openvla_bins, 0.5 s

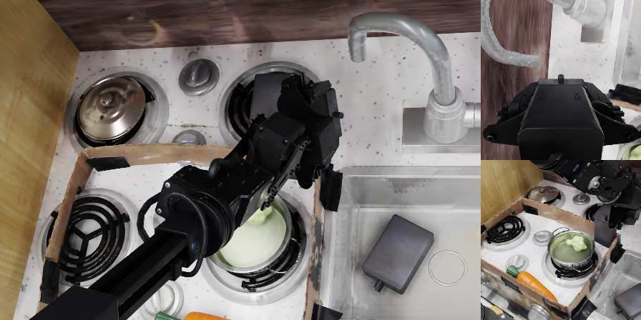R 70 -40 679, 43 -37 83, 19 93 32, 48. Camera 705, -26 -42 -87

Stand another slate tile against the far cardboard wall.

89 126 128 124 157 60 195
